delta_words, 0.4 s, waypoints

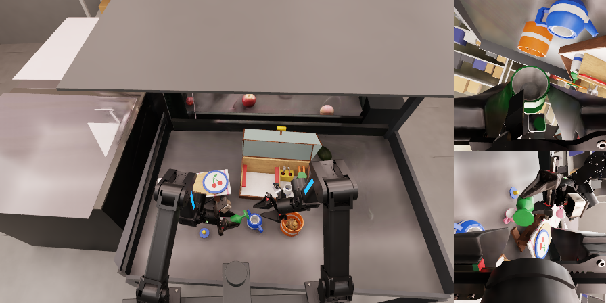R 106 993 403, -86 51 6, -49 -84 21, 63. L 11 1055 390, 91 41 4, -18 32 93, 40. Camera 1219, -2 82 57, 100 2 0

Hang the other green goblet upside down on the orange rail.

R left 1 near 1 tipaway 0 open 1 L right 1 up 12 away 3 tipaway 1 cw 1 tipright 2 close 13
